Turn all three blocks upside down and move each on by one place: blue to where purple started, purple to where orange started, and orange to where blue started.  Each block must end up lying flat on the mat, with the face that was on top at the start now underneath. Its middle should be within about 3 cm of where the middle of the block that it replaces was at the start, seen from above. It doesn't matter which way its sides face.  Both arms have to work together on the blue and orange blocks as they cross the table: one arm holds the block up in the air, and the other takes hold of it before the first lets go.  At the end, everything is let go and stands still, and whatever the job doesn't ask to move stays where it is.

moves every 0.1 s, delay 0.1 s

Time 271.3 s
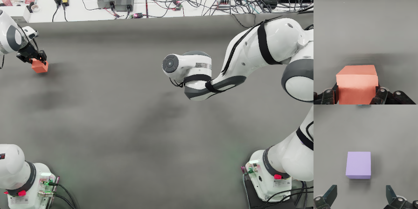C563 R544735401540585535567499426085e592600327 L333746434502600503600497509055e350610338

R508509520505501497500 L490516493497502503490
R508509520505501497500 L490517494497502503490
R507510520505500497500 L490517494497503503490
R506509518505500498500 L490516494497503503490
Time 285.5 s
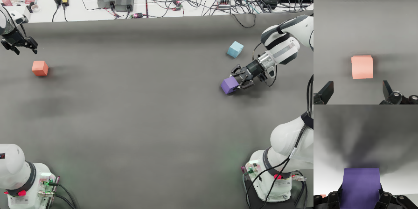C563 R596750404425558467540500408055e636614356 L330721432500600501600500506085e352601327

hold
hold
R499501499499500500531
R499501499500500500531
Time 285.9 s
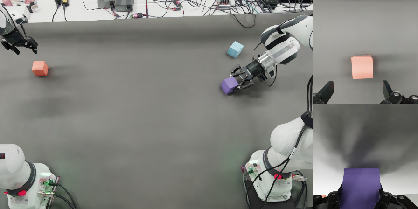C563 R596750404425558467540500408055e636614356 L330721432500600501600500506085e352601327

R499501499500500500531
R500501499500500500524
R504491501500500500513
R508481503
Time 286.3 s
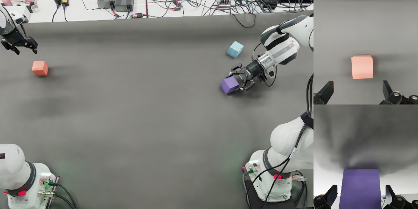C563 R596751404425558467540500408085e636615356 L330721432500600501600500506085e352601327

R515462505
R521445506
R524436505
R525434502499499497500
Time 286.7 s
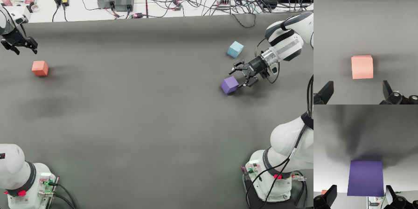C563 R599743407423556468540502408085e636613354 L330721432500600501600500506085e352601327

R522446496498499496500
R519460492497499495500
R515478489496498495500
R511490487496498496500
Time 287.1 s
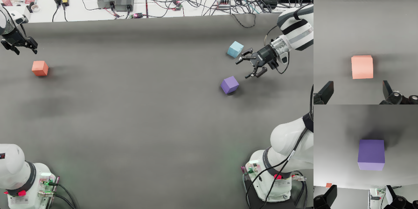C563 R603728411423556470539504408085e636607348 L330721432500600501600500506085e352601327

R509496487496498496500
R509497488496498496500
R509498488496498496500
R509498488496498496500
R509498488496499496500
R509498488496499496500
R509498488496499496500
R509498488496499496500
R509498488496499496500
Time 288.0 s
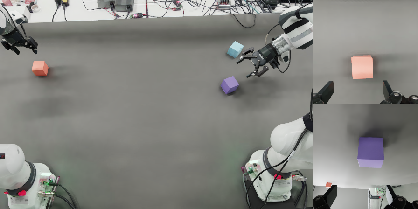C563 R603727410423556469539504408085e636606347 L330721432500600501600500506085e352601327

R508497490497499496500
R504496493498499497500
R500495495
R498495496
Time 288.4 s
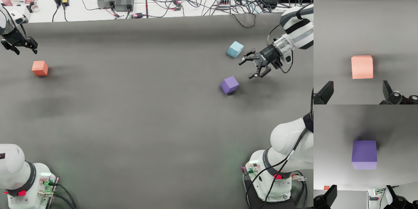C563 R606727409425557467540500408085e637606347 L330721432500600501600500506085e352601327

R498496497
R498496497
R498497497
R498497497
R498497497
R498497497
R498497497
R498497497
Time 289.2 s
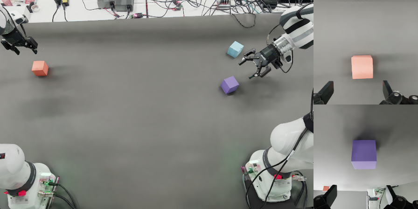C563 R606727408425557467540499408085e637606346 L330721432500600501600500506085e352601327

R499497498
R500498498
hold
hold
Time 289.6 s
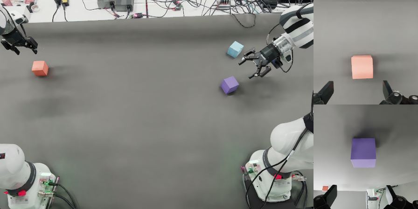C563 R605726408425558466540499409085e636605346 L330721432500600501600500506085e352601327

hold
hold
hold
hold
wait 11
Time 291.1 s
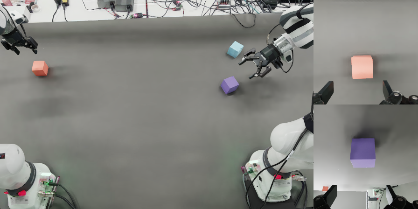C563 R605726408425558467540499408085e636605345 L330721432500600501600500506085e352601327

done
